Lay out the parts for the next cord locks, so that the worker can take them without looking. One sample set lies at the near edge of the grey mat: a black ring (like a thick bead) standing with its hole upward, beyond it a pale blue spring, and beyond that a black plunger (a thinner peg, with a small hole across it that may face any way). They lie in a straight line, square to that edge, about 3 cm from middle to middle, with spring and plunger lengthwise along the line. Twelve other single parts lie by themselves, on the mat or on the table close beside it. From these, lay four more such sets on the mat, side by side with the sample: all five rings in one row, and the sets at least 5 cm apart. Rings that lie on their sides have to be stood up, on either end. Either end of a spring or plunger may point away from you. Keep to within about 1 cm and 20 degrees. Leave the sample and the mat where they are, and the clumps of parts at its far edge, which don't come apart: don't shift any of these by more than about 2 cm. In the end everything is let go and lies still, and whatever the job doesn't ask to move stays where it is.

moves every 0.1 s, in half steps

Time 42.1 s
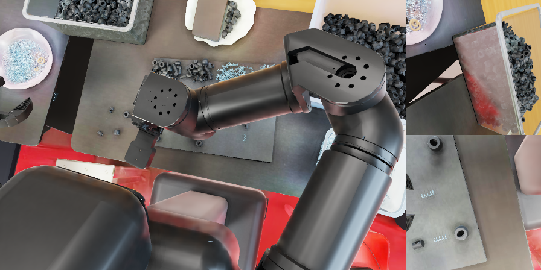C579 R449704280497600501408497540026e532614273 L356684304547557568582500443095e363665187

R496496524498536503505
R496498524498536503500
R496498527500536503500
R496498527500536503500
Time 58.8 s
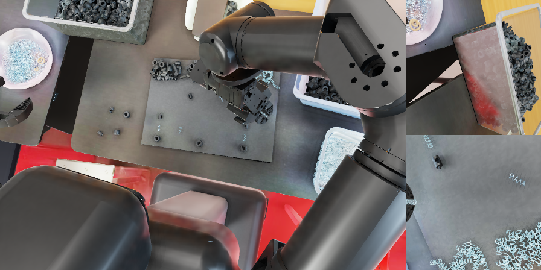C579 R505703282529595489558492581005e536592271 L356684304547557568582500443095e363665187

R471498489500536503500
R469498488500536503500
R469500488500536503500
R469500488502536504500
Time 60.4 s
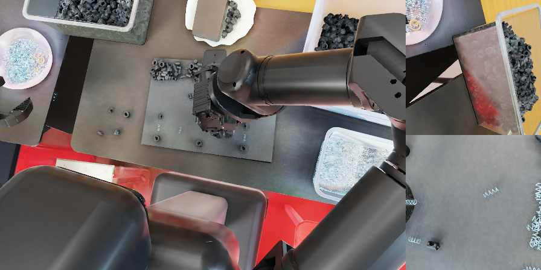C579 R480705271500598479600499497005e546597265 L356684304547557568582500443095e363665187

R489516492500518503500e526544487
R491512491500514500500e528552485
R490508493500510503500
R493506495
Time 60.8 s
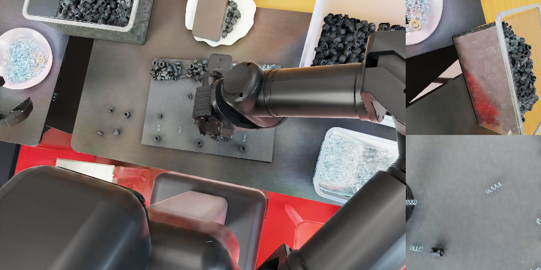C579 R478707270498598479599500488005e550604263 L356684304547557568582500443095e363665187

R499510502
R499512502e514544488
R500510500e518550485
R497508498
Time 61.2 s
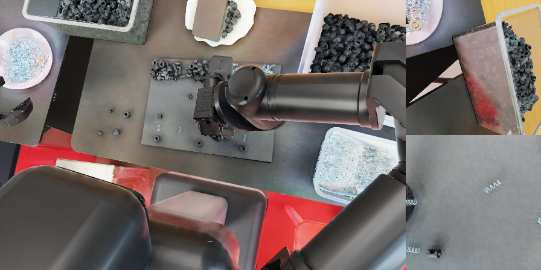C579 R478709270498598479599500488005e552609262 L356684304547557568582500443095e363665187

R498504503
R500504503500502500514
R499502502500502500511e511532488
R499500502500502500508e511530488
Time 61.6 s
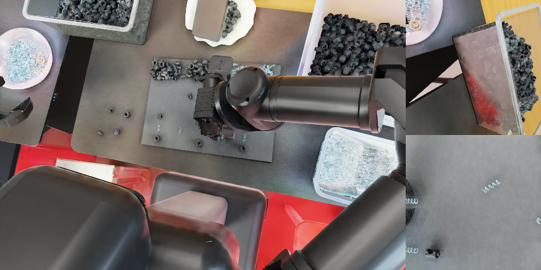C579 R478709270498598479599499487013e553612261 L356684304547557568582500443095e363665187

hold
hold
hold
hold
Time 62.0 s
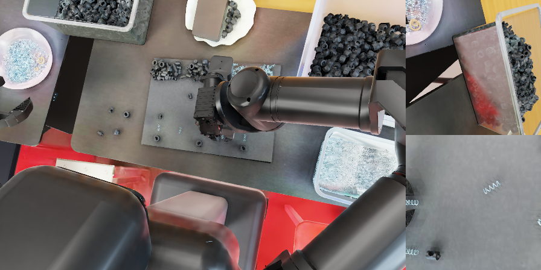C579 R478709270497598479599500487014e554613260 L356684304547557568582500443095e363665187

hold
hold
hold
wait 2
R500484503503494500500
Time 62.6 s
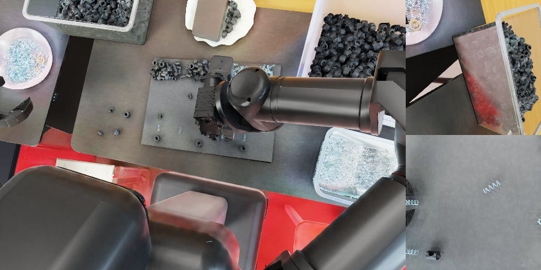C579 R478709270498598479599500487014e554613260 L356684304547557568582500443095e363665187

R501466506503490500500
R498464530510478500505
R498474552514466500505e484490516
R498488565514462500500e476494520
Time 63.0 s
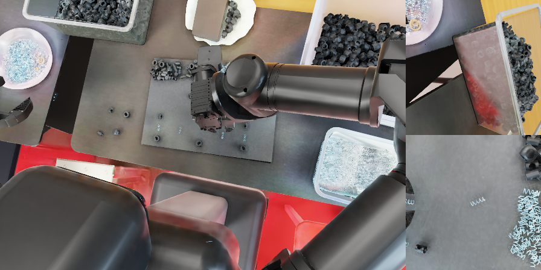C579 R478703277501599486600500506018e552610262 L356684304547557568582500443095e363665187

R498496562513466502500
R497500542509480501500
R499498536507484500500
R499500533506480502500
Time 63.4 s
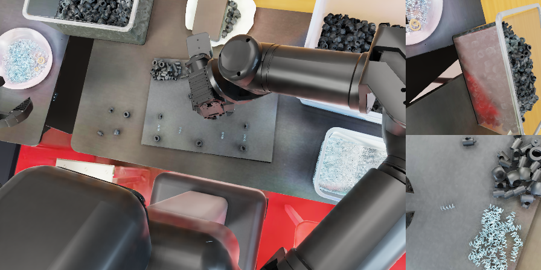C579 R478704286502600493597500523019e548609265 L356684304547557568582500443095e363665187

R499498533508482503500
R498500528506486502500
R497498518504490501500
R498500513504492501500
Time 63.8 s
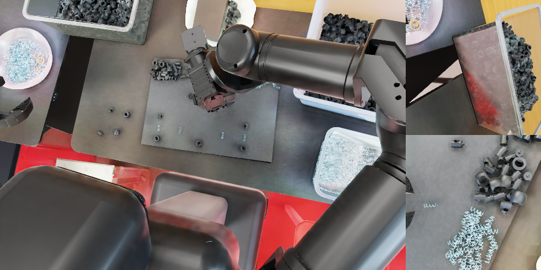C579 R478704291501600497595500532019e546609266 L356684304547557568582500443095e363665187

R499504512503492502500
R498504510502490501500
R498504510502492501500
R496504509503492502500
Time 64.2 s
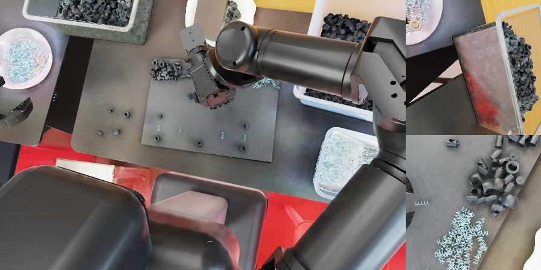C579 R478704293501600499593500536019e546609267 L356684304547557568582500443095e363665187

R498506510503492502500
R497504505502494501500
hold
hold
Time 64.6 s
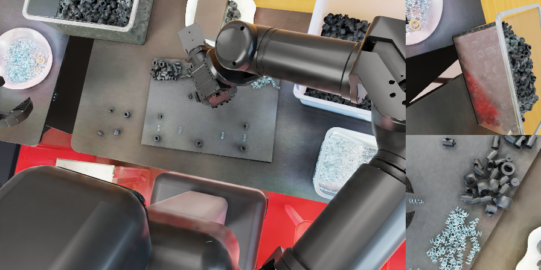C579 R478705294500600501592500540019e545609267 L356684304547557568582500443095e363665187

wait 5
R498514503498502499500
R496528509
R498528506
R502522501
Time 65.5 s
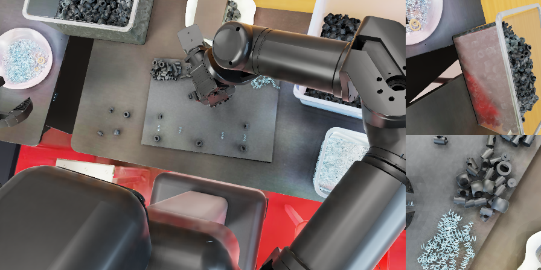C579 R477709295500600500592500539019e543611268 L356684304547557568582500443095e363665187

R503514500
R503510500
R503504500500502500494
R501502498500502500494
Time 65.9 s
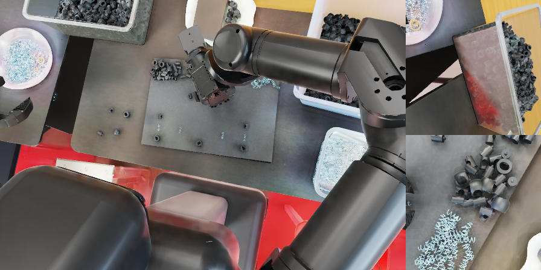C579 R477711295500600500592500539016e543612268 L356684304547557568582500443095e363665187

R501502498500502500490
R501502498500500500492
R504500498498500499493
R503500500500500500495
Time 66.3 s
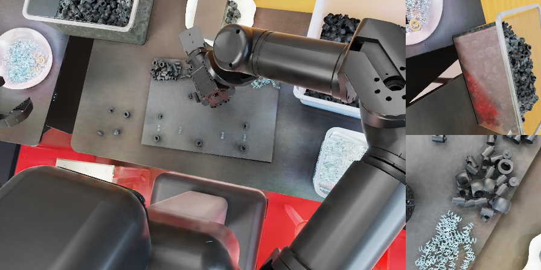C579 R477711295500600500592500539005e543612268 L356684304547557568582500443095e363665187

R502500501500500500495
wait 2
R499486502501500498504
R500474500
R498466499
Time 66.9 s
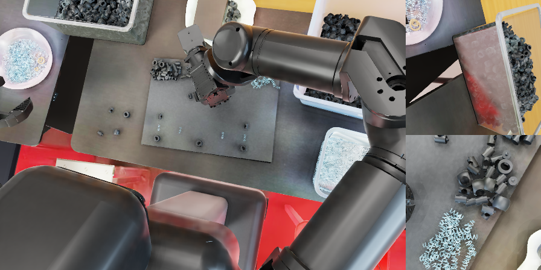C579 R478708295501600500592499539005e543610268 L356684304547557568582500443095e363665187

R499464502
R497476500
R498490499
hold
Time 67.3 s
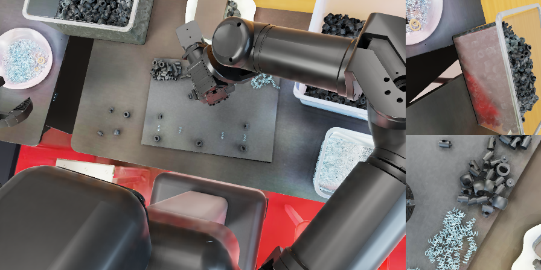C579 R478704295501600501592499539005e544608267 L356684304547557568582500443095e363665187

hold
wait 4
R485500480499514502500
R473500459499526502500
R463502437499532502500
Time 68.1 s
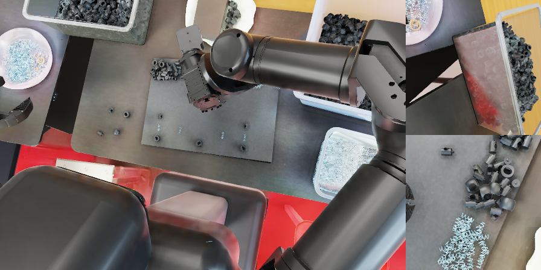C579 R474704291501600501597499526005e546610266 L356684304547557568582500443095e363665187

R460502432500536500500
R475502453497520500500
R477502457496516502500
R476502461500524500500
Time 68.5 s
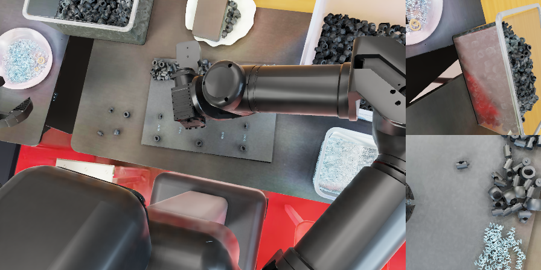C579 R469704282501600501600499507005e547614265 L356684304547557568582500443095e363665187

R472504453499522502500
R477510464499518502500
R482516473500516500500e488512506
R486518478500512500500e487508508
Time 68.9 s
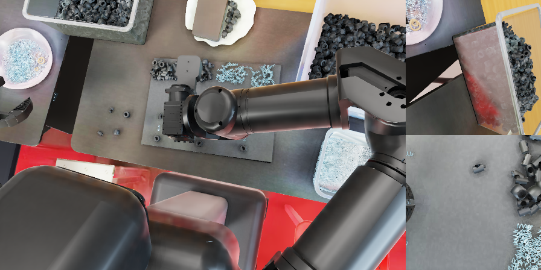C579 R465705276501600500600499493005e546618265 L356684304547557568582500443095e363665187

R491516481500508500500
R492512487500508500500
R494508488
R497508493
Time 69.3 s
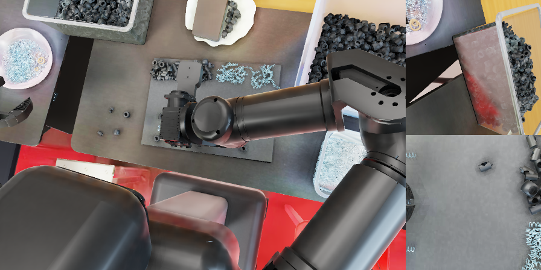C579 R464708274501600500599499488005e545619266 L356684304547557568582500443095e363665187

R500512497
R498516499500502500500
R497514500
R498510499e494494505
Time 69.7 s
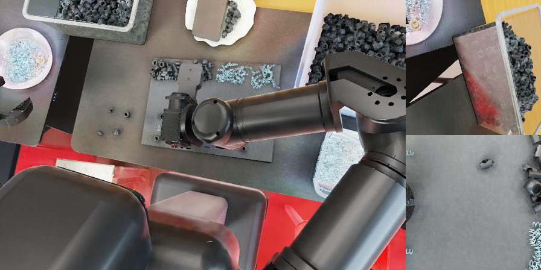C579 R464710273501600500599499487005e544620266 L356684304547557568582500443095e363665187

R500508500e494492505
R502504501500500500514
R500504500500500500510
R500504500500500500508
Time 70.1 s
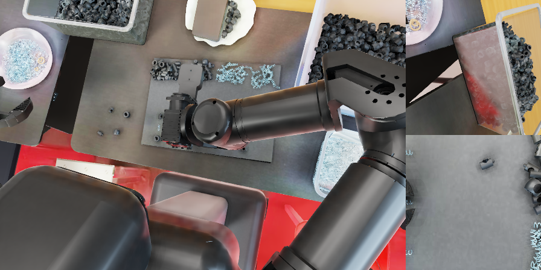C579 R464710273500600500599500487013e544619266 L356684304547557568582500443095e363665187

R499502502
hold
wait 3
R499484502500498500500
R499468502500496500500
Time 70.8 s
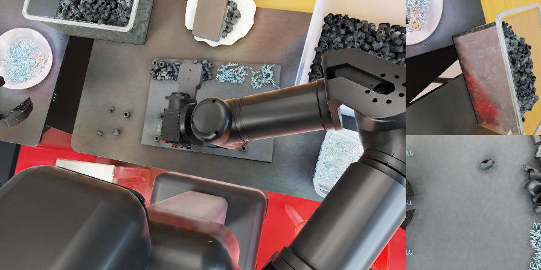C579 R464709273501600500599499488014e543618267 L356684304547557568582500443095e363665187

R491464530500486500508
R484472557500476500508
R482478571503478500506
R485488563503482500500
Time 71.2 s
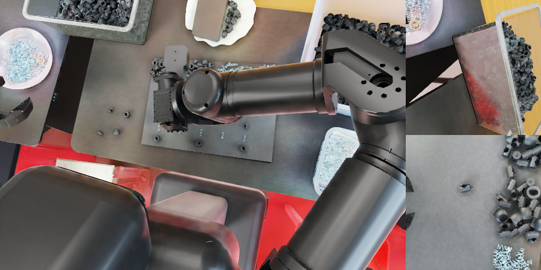C579 R461704282501600500600499503021e540613270 L356684304547557568582500443095e363665187

R486496554502484501500
R488498548500486500500
R491498540500490500500
R491498533502492501500e487512505
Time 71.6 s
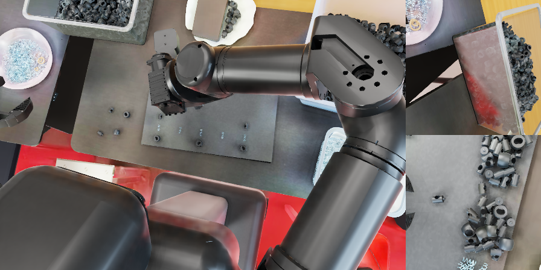C579 R459704290501600499599499513022e535611272 L356684304547557568582500443095e363665187

R494498525502494501500e492518501
R493502517500494500500
R495504514500494500500
R496504512500494500500
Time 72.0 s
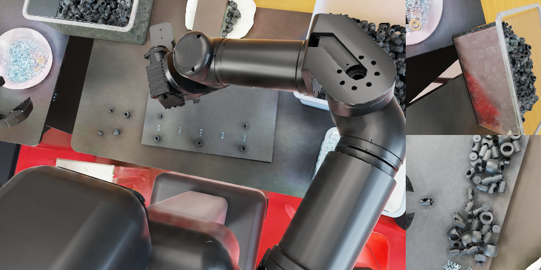C579 R458704294500600500598500518022e533614273 L356684304547557568582500443095e363665187

R498504513
R496504512501496498500e493516500
R498506513501494498500e494518501
R495504507
